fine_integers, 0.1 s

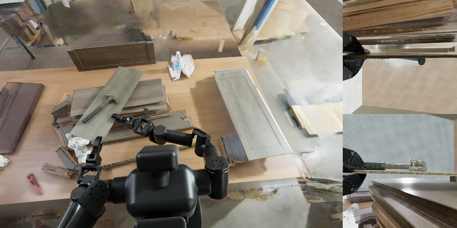R 506 294 289, 47 88 -1, -1 -1 -100, 6. L 349 361 296, 99 -12 0, 0 0 100, 6. Camera -175 -42 1289, 55 -3 -83, -8 -100 -2
50595,29382,28935,-15460,3939,-3765,584,34941,36127,29570,12653,11167,11171,582

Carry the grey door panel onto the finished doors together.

50607,29395,29359,-15365,3897,-3809,0,34913,36148,29469,12666,11156,11177,0
